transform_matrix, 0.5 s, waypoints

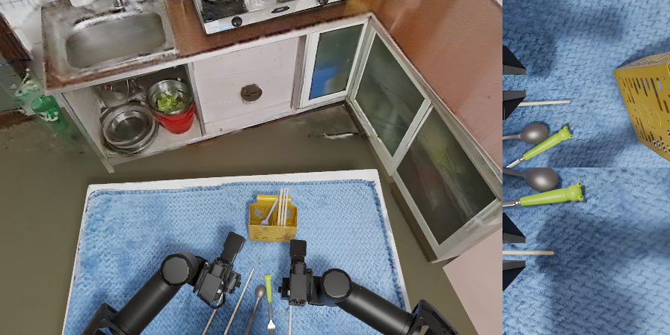R 327 -95 64, 5 0 -100, -5 -100 0, 18. L 366 88 104, 28 -16 -95, -40 -91 4, 17. Camera 67 10 1285, 50 2 -87, 3 -100 -1
right matrix: 0.997 -0.050 0.051 0.327 -0.051 -0.999 0.001 -0.095 0.051 -0.003 -0.999 0.064; gripper: 0.018
left matrix: 0.871 -0.403 0.282 0.366 -0.370 -0.915 -0.163 0.088 0.323 0.037 -0.946 0.104; gripper: 0.017

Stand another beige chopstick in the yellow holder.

right matrix: 0.997 -0.049 0.053 0.327 -0.049 -0.999 -0.001 -0.095 0.053 -0.002 -0.999 0.064
left matrix: 0.921 -0.387 0.045 0.333 -0.387 -0.922 -0.016 0.123 0.047 -0.002 -0.999 0.066; gripper: 0.018
